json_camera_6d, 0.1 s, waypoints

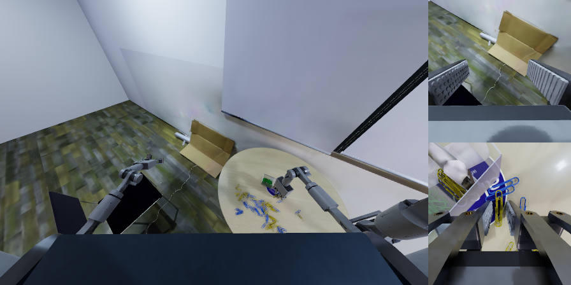R 463 381 869, 17 67 73, 32 66 -68, 22. L -427 126 901, 3 -8 100, 100 -2 -3, 81. Base. Camera 904, -1 -71 -70
{"right": {"position": [0.463, 0.381, 0.869], "rotation": [0.931, -0.350, 0.102, 0.322, 0.660, -0.679], "gripper": 0.022}, "left": {"position": [-0.427, 0.126, 0.901], "rotation": [-0.021, -0.997, -0.075, 0.999, -0.018, -0.031], "gripper": 0.081}, "base": [0.000, 0.000, 0.000]}

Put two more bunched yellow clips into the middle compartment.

{"right": {"position": [0.463, 0.382, 0.870], "rotation": [0.931, -0.350, 0.102, 0.322, 0.660, -0.679], "gripper": 0.024}, "left": {"position": [-0.427, 0.126, 0.901], "rotation": [-0.019, -0.997, -0.073, 0.999, -0.016, -0.030], "gripper": 0.081}, "base": [0.000, 0.000, 0.000]}
